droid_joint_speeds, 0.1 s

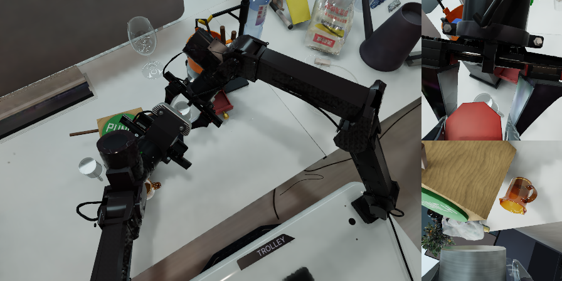R joints 31 128 128 -57 -41 99, 408 65 191, -3 77 -64, -85 -36 -38, 46. L joints -23 84 63 -4 27 36, 391 71 222, 57 -72 -41, -82 -45 -36, 45. Camera 117 126 771, 32 -18 -93, -48 -87 1

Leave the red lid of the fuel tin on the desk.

[0.00, 0.04, -0.01, 0.05, 0.01, 0.00, 0.62, -0.01, -0.11, 0.06, -0.15, -0.01, -0.01, 0.62]
